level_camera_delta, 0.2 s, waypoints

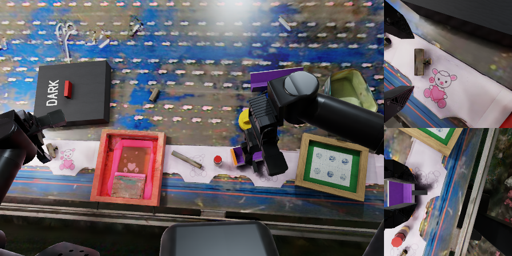R 136 886 159, 5 97 -25, -98 0 -22, 38. L -626 968 223, -19 98 -10, 45 0 -89, 86. Camera 1015, -8 95 29, 100 8 0

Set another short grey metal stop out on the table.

R500500500500500500501 L497526500500499500501
